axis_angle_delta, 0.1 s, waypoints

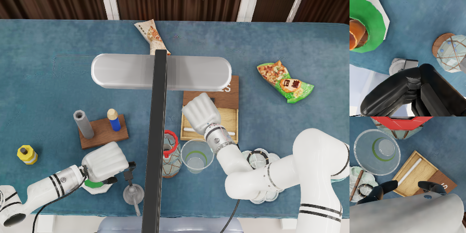R 466 -89 154, 12 -3 -99, 83 55 8, 39, tips 0 97 123, -13 131 147, -18 70 92, -34 75 80, -51 77 69. L 325 127 123, -9 -30 -95, 49 -84 22, 41, tips 0 94 123, 16 131 147, 20 69 88, 37 74 78, 53 77 69. Camera 7 -18 1209, 42 0 -91, 0 -100 0

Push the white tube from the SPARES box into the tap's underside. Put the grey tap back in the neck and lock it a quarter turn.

right position: 0.9 -1.3 -2.2; rotation: 0.29 0.22 -0.93 2.8; gripper: 2.9; thumb: 0.0 0.1 -0.2; index: 0.0 -0.2 0.0
left position: -1.8 -0.8 -0.8; rotation: 0.02 0.07 -1.00 3.7; gripper: 4.7; thumb: 0.0 0.1 -0.1; index: 0.0 -0.1 0.0
